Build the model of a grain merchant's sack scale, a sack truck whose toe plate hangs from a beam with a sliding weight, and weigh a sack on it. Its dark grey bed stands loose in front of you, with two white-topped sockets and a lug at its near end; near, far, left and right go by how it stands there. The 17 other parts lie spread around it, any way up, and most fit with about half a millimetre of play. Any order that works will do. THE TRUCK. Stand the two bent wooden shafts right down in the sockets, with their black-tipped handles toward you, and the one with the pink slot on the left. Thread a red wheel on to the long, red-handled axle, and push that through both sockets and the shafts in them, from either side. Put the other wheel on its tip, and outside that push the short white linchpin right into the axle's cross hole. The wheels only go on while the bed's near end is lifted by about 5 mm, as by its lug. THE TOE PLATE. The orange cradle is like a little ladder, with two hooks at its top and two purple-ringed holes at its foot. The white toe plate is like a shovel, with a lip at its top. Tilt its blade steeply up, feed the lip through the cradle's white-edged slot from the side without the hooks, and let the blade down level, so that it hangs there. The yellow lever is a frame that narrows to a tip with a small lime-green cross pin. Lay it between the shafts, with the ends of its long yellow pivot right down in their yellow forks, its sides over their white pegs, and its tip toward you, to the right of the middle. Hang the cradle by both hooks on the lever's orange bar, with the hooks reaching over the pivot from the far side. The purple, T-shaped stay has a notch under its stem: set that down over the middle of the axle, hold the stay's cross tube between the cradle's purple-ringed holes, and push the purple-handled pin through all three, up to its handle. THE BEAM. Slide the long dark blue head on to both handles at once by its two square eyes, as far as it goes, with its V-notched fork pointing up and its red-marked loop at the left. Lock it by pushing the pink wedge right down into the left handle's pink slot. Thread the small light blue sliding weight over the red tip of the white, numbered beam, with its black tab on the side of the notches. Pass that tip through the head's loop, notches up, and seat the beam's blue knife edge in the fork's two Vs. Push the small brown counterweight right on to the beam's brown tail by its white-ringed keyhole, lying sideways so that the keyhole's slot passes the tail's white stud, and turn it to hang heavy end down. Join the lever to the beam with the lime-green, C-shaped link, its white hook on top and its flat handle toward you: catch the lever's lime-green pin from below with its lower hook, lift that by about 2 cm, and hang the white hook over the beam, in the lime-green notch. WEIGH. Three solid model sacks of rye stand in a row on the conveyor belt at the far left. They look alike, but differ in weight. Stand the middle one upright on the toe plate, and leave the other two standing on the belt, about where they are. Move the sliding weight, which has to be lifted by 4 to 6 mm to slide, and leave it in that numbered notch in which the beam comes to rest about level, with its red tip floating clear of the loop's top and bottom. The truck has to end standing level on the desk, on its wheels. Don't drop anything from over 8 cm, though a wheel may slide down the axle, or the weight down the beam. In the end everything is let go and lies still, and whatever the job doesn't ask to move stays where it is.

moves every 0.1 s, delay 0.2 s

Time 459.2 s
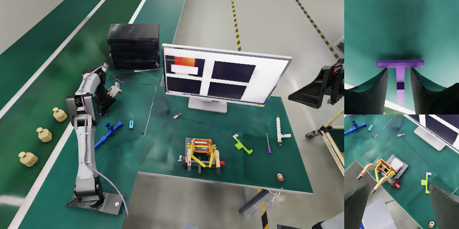C553 R592604347438547562577523560087 L400717411498600494575497434032

L499490498
L499492498
L499493497
L498495497
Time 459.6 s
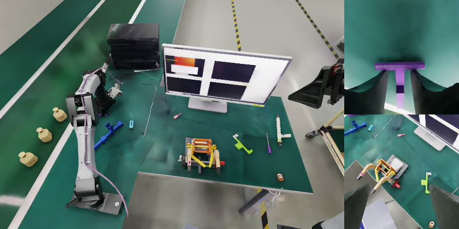C553 R592604347438547562577523560087 L400718411498600495575498434032

L498496496
L498496496
L498496496
L498496496
